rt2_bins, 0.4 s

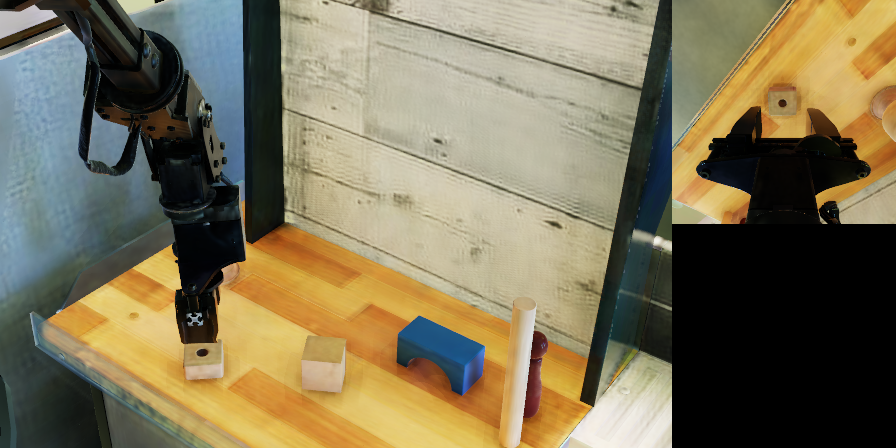R 288 184 54, 3 -4 -100, 71 71 -1, 43. Camera -85 -266 508, 63 54 -55, 65 -76 0

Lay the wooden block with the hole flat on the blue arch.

0 127 129 125 136 131 132 54
